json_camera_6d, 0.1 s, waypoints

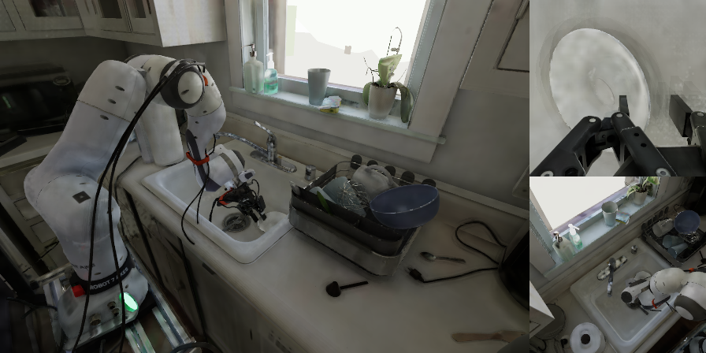R -21 175 1083, 53 82 22, -73 30 62, 45. Camera 589, -1 -84 -55
{"arm": {"position": [-0.021, 0.175, 1.083], "rotation": [-0.440, 0.488, -0.754, -0.728, 0.297, 0.618], "gripper": 0.045}}

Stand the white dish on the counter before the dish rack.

{"arm": {"position": [-0.019, 0.178, 1.085], "rotation": [-0.444, 0.488, -0.751, -0.731, 0.288, 0.619], "gripper": 0.044}}
